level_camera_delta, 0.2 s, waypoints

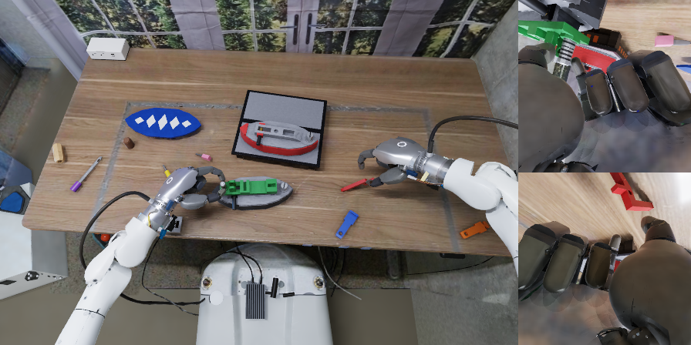R 288 766 350, -19 98 -4, 20 0 -98, 33, tips -68 -142 227, -67 -187 228, -31 -144 132, -12 -150 119, 3 -158 114. L -112 760 318, 79 60 15, -11 -10 99, 23, tips -66 148 220, -64 180 221, -29 146 128, -12 151 120, 5 160 111. Camera 855, -1 91 42, 100 2 0

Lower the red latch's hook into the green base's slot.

R504521500500501500493t501499500i501502500r500500500 L500500500500500500502t501501500r500500500
